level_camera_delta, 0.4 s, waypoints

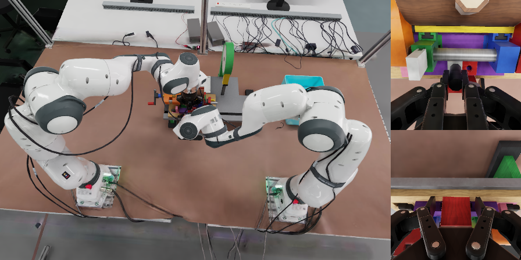R -14 957 514, 2 78 62, -100 1 3, 64. L -23 909 545, 0 100 0, 100 0 -3, 18. Camera 1113, 1 91 41, 100 -1 0

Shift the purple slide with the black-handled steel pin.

R500500500500500500501 L500475500500500500483
